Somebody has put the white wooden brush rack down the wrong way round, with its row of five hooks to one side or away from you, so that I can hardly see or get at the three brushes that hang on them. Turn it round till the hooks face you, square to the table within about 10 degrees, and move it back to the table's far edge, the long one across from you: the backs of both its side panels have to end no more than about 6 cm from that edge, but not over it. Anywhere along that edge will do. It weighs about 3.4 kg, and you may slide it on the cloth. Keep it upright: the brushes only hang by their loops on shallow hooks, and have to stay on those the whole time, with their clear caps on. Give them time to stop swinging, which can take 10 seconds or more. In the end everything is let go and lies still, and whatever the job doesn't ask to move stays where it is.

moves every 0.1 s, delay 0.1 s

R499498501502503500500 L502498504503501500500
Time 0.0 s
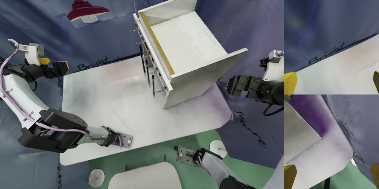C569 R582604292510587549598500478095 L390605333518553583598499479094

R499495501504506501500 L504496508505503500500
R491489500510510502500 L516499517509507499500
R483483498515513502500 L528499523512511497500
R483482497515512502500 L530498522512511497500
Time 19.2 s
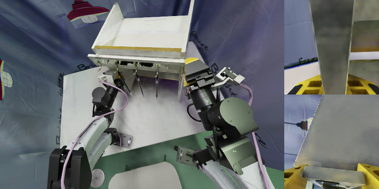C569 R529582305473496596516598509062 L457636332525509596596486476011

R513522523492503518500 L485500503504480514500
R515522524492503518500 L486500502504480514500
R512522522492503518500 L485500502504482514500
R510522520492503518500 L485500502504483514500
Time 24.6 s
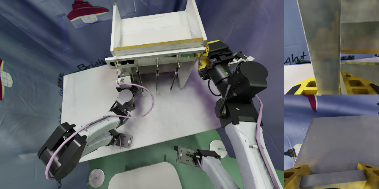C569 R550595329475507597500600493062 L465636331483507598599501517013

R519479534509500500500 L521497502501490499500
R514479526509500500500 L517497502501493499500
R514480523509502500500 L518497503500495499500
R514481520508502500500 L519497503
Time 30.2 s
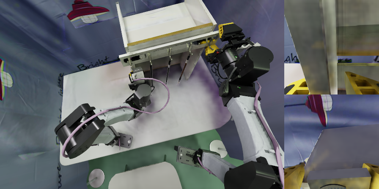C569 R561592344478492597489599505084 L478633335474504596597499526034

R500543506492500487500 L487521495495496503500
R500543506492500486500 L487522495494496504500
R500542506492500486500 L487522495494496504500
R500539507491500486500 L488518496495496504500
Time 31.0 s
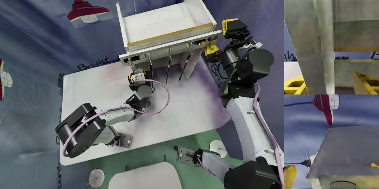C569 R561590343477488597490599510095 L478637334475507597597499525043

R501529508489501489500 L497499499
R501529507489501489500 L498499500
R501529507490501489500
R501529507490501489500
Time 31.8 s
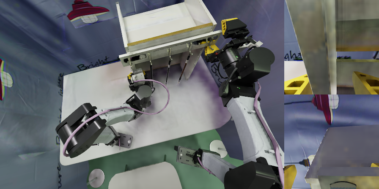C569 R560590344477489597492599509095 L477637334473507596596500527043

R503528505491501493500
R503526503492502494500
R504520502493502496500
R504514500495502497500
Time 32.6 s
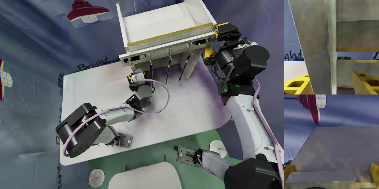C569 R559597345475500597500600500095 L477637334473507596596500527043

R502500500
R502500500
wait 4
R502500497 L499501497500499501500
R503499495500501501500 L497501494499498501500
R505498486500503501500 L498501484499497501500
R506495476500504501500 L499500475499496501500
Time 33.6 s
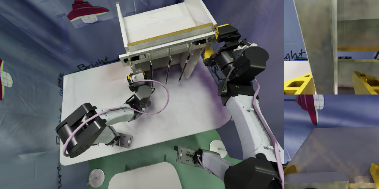C569 R560599345476501597500600499095 L476638333472507596596501528043

R507495463500506501500 L502499465500496501500
R508495456499507501500 L501498461500495500500
R505496467499505501500 L497500472500495500500
R502496467500505501500 L496500472501496501500
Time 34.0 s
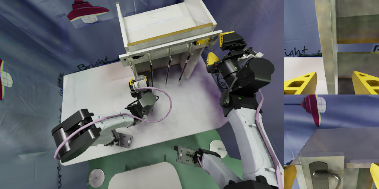C569 R562597334482500598501600501095 L479637324473507596596502527043

R500498465500506501500 L497500470502498501500
R499500459500507501500 L500499465503500501500
R503496467501507500500 L503495464504503499500
R506496479501506500500 L502495468504504499500
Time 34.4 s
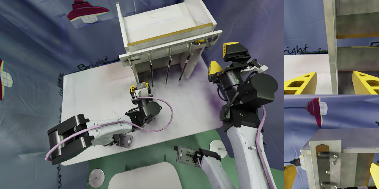C569 R563597323488498599501600502095 L481637314475506597597502525043

R508502489499505501500 L501496472503505499500
R508506493498504501500 L500496477503505500500
R505504493498503501500 L500496481503504500500
R503499493 L499497486502502500500
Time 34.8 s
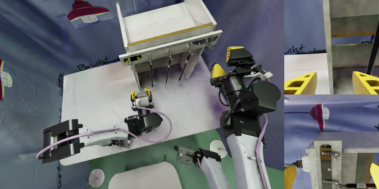C569 R565597320493498600501600502095 L484636306483503599599500517043

R501497494 L501496490502503499500
R501497495 L503494493501505498500
R501497495500501500500 L505495494501507498500
R501496495 L508495495500508498500
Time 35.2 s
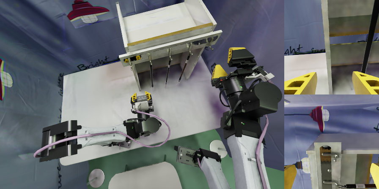C569 R566597319494498600501600502095 L484637303487502599599500513043

R500496496 L508496498500506499500
R500496496 L506497502499503499500
R499497496 L503499502
R499497496 L503499501
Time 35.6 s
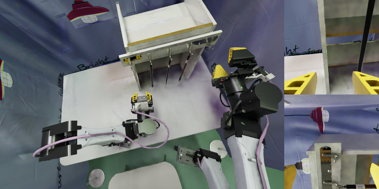C569 R566597319495498600501600502095 L485636303492502600600500508043

R499497496 L503498500
R499497497 L503498500
R499498498 L503497500
L503497500
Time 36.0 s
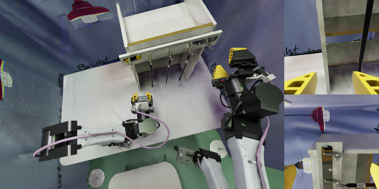C569 R566596318495498600501600503095 L486637303492503600600501508043

L503496500
L503496500
R500498500 L502497500
R500498500
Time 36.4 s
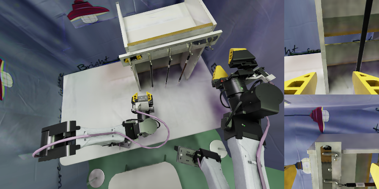C569 R566597318495498600501600502095 L486636303493503600600500507043

R500498500
R500498500
R500498500
R500498500
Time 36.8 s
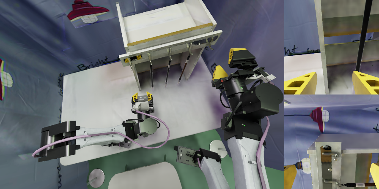C569 R566597318495498600501600502095 L486636303493503600600500507043

R500498500
R500498500
R500498500
R500498500
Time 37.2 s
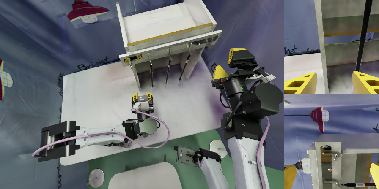C569 R566597318495498600501600502095 L486636303493503600600500507043

R500498500
R500498500
R500498500
R499498500
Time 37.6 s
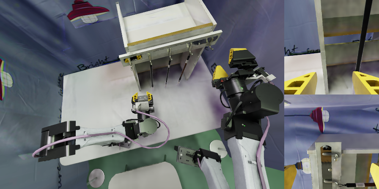C569 R566597318495498600501600502095 L486636303493503600600500507043

R499498500
R499498500
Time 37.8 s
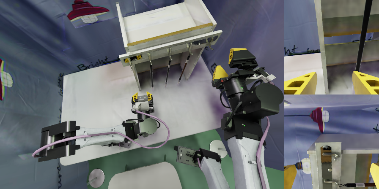C569 R566597318495498600501600502095 L486636303493503600600500507043

done
